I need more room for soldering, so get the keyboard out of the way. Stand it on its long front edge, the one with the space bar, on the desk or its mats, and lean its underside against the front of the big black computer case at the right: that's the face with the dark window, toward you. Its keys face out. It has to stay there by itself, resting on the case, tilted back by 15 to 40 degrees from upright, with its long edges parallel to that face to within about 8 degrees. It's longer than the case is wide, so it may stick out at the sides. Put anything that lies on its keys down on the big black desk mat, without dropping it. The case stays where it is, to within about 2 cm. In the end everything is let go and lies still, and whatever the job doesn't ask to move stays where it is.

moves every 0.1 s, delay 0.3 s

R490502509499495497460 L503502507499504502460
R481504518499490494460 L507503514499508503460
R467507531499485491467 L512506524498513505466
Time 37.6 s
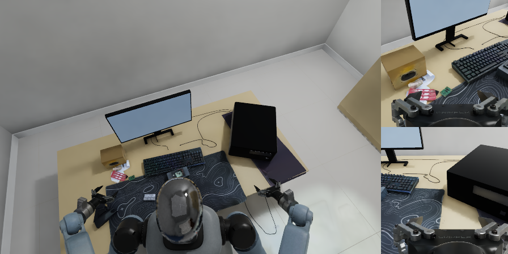C556 R597812364462557573590502544104e586772226 L373817352525561575595498469104e401775219

R460511537498482490486 L514511528497514506485
R453513542498480490500e550490551 L516513532497515506495
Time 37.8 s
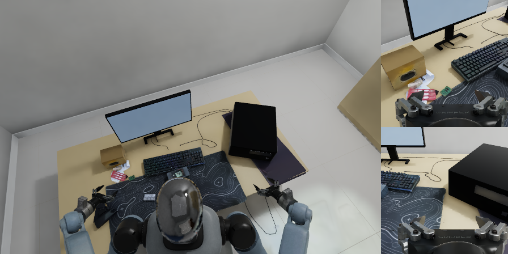C556 R595813366461558571588500548085e589772228 L374817354527562574594499466087e399775221

R454516543498481489500e550488559 L516515533497515506500e457488537
R454520542497482490500 L516516534498515506500e458487541
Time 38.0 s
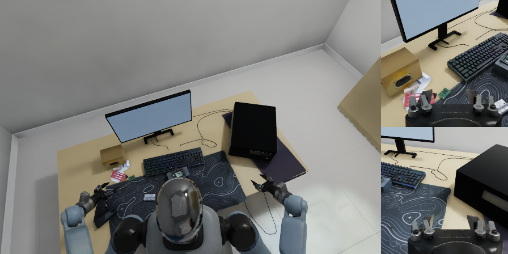C556 R588815373457562566582495557064e596771235 L376819359531564570591502458065e392774225

R454520542497482490500 L516518533497515506500
R456521543497483490500 L515520533497514505500
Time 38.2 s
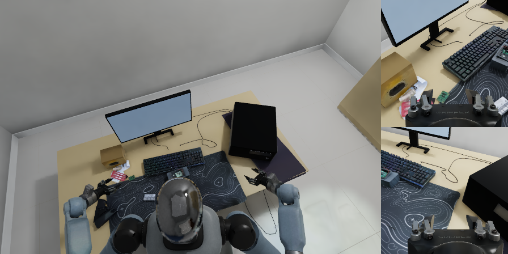C556 R579817381454566559572490568062e606769246 L379821365535567565585505448064e383772232

R457521543498483490500 L514519534498513506500
R458522544498483490500 L514520533497513506500
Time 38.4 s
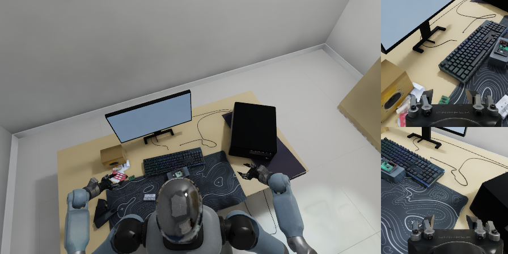C556 R569821390451570552562486577062e614767260 L383824372539570560579508439063e375770240

R457521544498483490500e485518581 L515520533497514506500
R456520546498483490500 L513520534497514506500
